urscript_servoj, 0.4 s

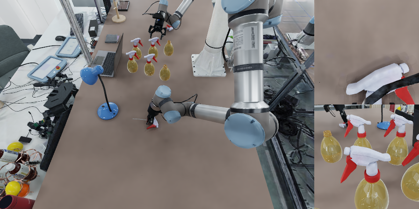R joints 36 -76 86 -1 113 13, 433 -186 125, 20 78 -59, 97 -25 0, 88. L joints -43 -84 -96 -137 -103 121, 453 547 20, 30 0 -95, 4 100 2, 49. Camera 368 1117 1009, 3 -58 -82, -100 -3 -1
servoj([0.6230, -1.3320, 1.4988, -0.0236, 1.9677, 0.2289]) # right
rq_move(0) # right
servoj([-0.7423, -1.4646, -1.6692, -2.3987, -1.7912, 2.1184]) # left
rq_move(112) # left

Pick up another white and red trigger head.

servoj([-0.7409, -1.4674, -1.6650, -2.4014, -1.7902, 2.1173]) # left
rq_move(208) # left
